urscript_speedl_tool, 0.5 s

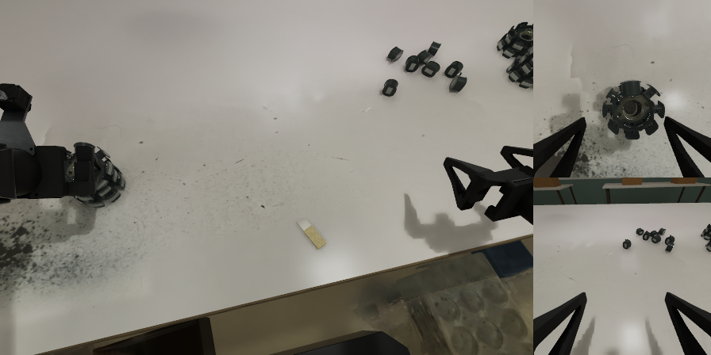R 333 348 225, -20 38 90, 98 0 22, 99. L -314 366 212, -9 85 53, 100 7 7, 99. Camera 460, 1 88 48, 100 -1 0

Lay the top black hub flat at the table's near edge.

speedl(in_tool([0.000, 0.000, 0.000, 0.00, 0.00, 0.00]), a=5) # right
rq_move(3) # right
speedl(in_tool([0.001, 0.000, 0.005, 0.00, 0.00, 0.00]), a=5) # left
rq_move(2) # left
